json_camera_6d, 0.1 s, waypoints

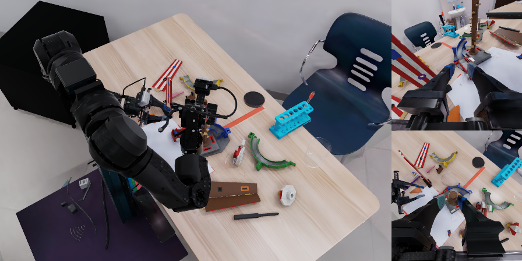R 23 -66 1125, 15 -15 98, 97 20 -12, 26. L -96 -58 1256, 97 20 11, -14 91 -40, 26. Camera 1094, 1 -57 -82
{"right": {"position": [0.023, -0.066, 1.125], "rotation": [0.174, -0.969, -0.174, 0.973, 0.197, -0.120], "gripper": 0.026}, "left": {"position": [-0.096, -0.058, 1.256], "rotation": [0.180, -0.370, -0.912, -0.139, 0.908, -0.396], "gripper": 0.026}}

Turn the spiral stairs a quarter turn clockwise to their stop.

{"right": {"position": [0.029, -0.066, 1.123], "rotation": [0.064, -0.984, -0.166, 0.996, 0.072, -0.042], "gripper": 0.026}, "left": {"position": [-0.096, -0.058, 1.256], "rotation": [0.180, -0.372, -0.911, -0.140, 0.907, -0.398], "gripper": 0.027}}
